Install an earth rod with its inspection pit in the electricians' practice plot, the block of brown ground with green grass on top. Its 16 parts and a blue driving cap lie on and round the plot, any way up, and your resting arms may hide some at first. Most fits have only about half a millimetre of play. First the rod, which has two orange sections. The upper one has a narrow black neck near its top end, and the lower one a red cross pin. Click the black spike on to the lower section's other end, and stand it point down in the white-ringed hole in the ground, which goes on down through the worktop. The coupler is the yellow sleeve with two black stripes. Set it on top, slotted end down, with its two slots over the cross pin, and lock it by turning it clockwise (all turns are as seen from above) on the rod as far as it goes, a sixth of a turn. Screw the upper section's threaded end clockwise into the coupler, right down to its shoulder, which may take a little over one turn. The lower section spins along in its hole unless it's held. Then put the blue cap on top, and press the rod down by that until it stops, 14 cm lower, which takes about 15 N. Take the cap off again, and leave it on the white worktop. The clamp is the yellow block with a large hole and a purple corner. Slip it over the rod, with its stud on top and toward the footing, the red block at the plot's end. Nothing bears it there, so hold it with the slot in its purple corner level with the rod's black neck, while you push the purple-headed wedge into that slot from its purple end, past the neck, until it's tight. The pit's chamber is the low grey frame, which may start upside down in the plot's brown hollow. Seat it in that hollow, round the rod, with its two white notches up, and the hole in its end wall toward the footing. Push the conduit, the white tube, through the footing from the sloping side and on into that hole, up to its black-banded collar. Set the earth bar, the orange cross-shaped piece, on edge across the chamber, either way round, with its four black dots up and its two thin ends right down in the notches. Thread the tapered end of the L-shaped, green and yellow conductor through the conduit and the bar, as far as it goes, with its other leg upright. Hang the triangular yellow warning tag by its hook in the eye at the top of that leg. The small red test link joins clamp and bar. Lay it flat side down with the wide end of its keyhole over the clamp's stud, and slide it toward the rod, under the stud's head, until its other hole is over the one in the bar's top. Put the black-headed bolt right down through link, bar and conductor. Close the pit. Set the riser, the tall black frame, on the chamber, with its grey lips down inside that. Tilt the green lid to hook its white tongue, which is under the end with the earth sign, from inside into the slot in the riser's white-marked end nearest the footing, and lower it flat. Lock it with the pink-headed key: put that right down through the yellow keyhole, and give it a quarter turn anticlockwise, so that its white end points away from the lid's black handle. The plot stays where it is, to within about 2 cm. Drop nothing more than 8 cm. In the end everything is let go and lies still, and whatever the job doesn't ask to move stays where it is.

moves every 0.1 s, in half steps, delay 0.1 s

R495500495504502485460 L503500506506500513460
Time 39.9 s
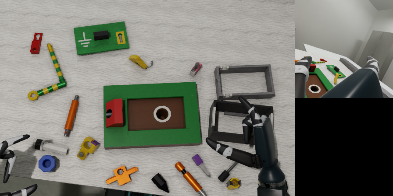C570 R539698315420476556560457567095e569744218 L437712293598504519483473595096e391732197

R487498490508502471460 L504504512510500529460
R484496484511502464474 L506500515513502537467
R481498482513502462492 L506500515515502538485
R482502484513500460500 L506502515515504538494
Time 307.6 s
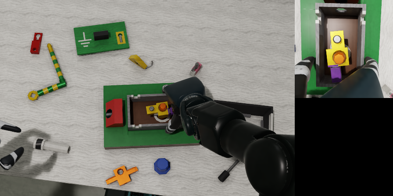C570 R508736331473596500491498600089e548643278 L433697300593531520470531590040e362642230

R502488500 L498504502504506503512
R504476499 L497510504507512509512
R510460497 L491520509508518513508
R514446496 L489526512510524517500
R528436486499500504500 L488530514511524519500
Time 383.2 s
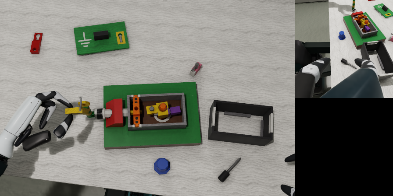C570 R565695286423561519523499597046e620641204 L457708318600510501500484599012e380719236

L495548493483496494494
L496546499485496496494
L498544500488496498494e514518486
L498534500490498499494
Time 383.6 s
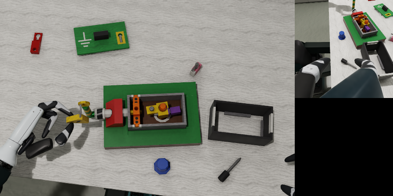C570 R565695286423561519523499597046e620641204 L456717316600507503497494600012e381722232

L500526500
L500522500
L500522500
L502520500
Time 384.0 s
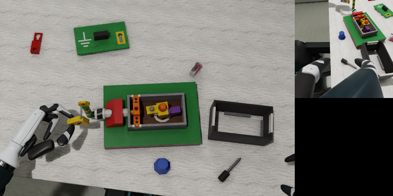C570 R565695286423561519523499597046e620641204 L456722316600507504496498600012e383724230

L502518500
L502516500
L502516500
L500512500
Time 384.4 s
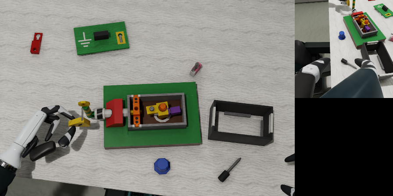C570 R565695286423561519523499597046e620641204 L456725316600507504496498600012e384725230

L502508498
hold
hold
hold
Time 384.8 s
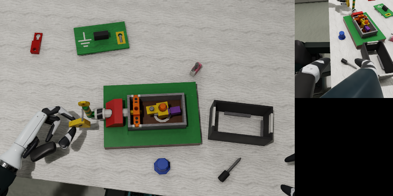C570 R565695286423561519523499597046e620641204 L456726316600507504496498600011e384725230

hold
L502496502496504503495
L505494505491506505495
L503492506492504503495
L501488506
L500492502
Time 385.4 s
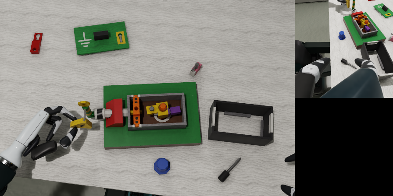C570 R565695286423561519523499597046e620641204 L457727316600509501499502600011e384724231

L500496502
L500496502
L500494502
hold
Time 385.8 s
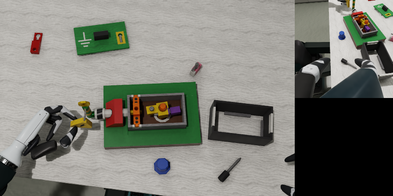C570 R565695286423561519523499597046e620641204 L457727317600509501499502600011e383724232

hold
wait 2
L499498504498500498495
L499498508496500497495
L497498510
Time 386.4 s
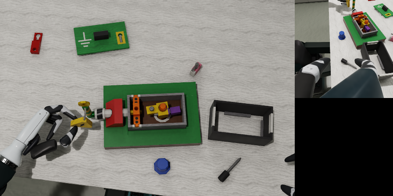C570 R565695286423561519523499597046e620641204 L457726317600508500500504600011e383724232

L495500511
L495504511
L497506508
L497504508
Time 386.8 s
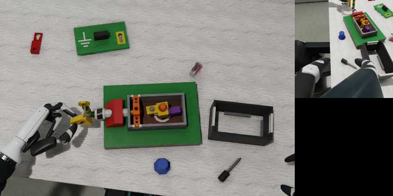C570 R565695286423561519523499597046e620641204 L456726318600508500499505600011e384724233

L499504508
L497506510
L497506510
L498506512
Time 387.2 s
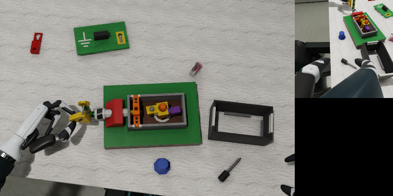C570 R565695286423561519523499597046e620641204 L456726320600508501499504600011e384724234

L498508512
L499510508
L499512504
L496516499
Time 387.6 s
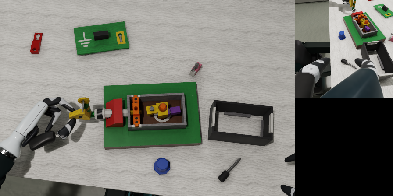C570 R565695286423561519523499597046e620641204 L455727322600507501499504600011e385724236

L496520497
L494522499
L494524499
L494522499
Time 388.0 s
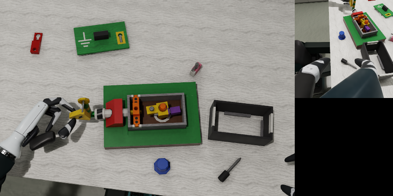C570 R565695286423561519523499597046e620641204 L455727322600506500500502600011e385724235

L494522499
L494522499497498504495
L494522499497498504495
L494522499497498504495
L494522499497498504495
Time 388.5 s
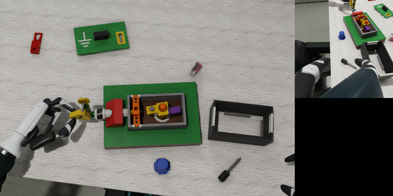C570 R565695286423561519523499597046e620641204 L456727322600506500500502600011e385724235

L494520499494498503495
L494518501494498503495
L494518501
L496516501
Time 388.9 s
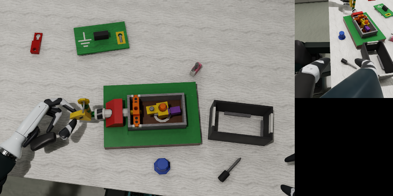C570 R565695286423561519523499597046e620641204 L456727322600506500500502600011e385725235

L498508498492498503495
L497502496490498503495
L499490496488498502495
L501482494488498502495
L502486498494498501495
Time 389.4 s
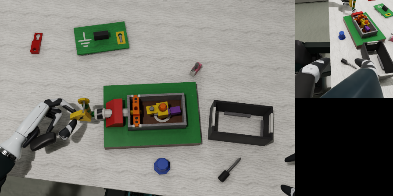C570 R565695286423561519523499597046e620641204 L456727321600507500499508600011e384724235

L502488502
L503490508
L501492510
L502492512
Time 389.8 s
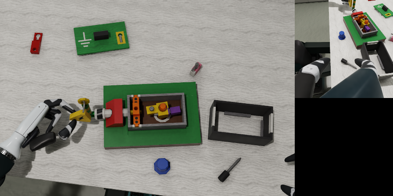C570 R565695286423561519523499597046e620641204 L456727321600508501498510599011e384723236

L501492510
L501492508
L501492504
L501492504
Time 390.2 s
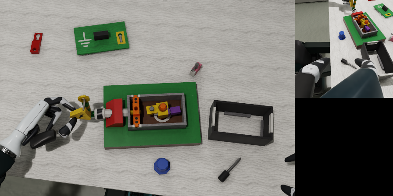C570 R565695286423561519523499597046e620641204 L456727322600508501498510599011e384723237

L501492504
L501492504
L500492502
L502492502
L502494502
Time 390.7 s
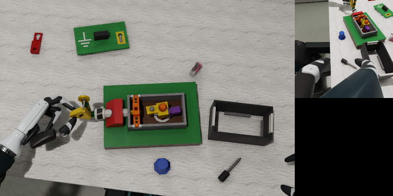C570 R565695286423561519523499597046e620641204 L456727322600508501498510599011e384723237

L502494500
L502496500
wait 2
L500500498
L499502496
L501502492
L502500488
L500502486
L500502484
L499500490
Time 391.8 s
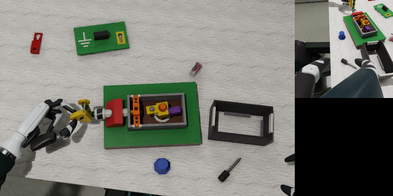C570 R565695286423561519523499597046e620641204 L456727321600507501499511599011e384723235

L499500494
hold
hold
hold
